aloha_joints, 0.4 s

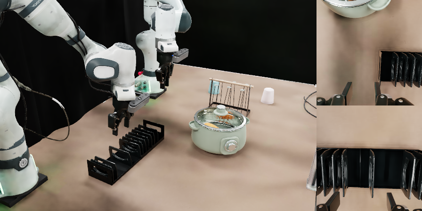R joints 40 -10 11 -150 9 137 44, 250 -209 160, -11 0 -99, -3 -100 0, 72. L joints -15 -1 -42 -124 -1 124 -55, 298 90 263, 0 -1 -100, -2 -100 1, 36. Camera 873 -1074 761, -42 80 -42, 89 46 0
[-0.258, -0.019, -0.738, -2.168, -0.010, 2.161, -0.959, 0.40, 0.697, -0.167, 0.186, -2.616, 0.155, 2.382, 0.773, 0.82]

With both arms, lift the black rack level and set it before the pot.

[-0.303, 0.101, -0.765, -2.193, 0.110, 2.270, -1.096, 0.41, 0.657, -0.334, 0.154, -2.790, 0.120, 2.422, 0.720, 0.82]
